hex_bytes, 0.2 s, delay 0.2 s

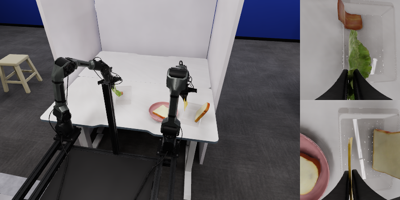R 231 770 1060, 20 98 4, 93 -18 -31, 3. L -268 765 1201, 11 92 39, 99 -15 7, 6. Camera 912, 0 59 81, 100 0 0

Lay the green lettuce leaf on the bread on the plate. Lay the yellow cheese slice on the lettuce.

8008008008007FE80BFCC7D28627EB7C082E804F37
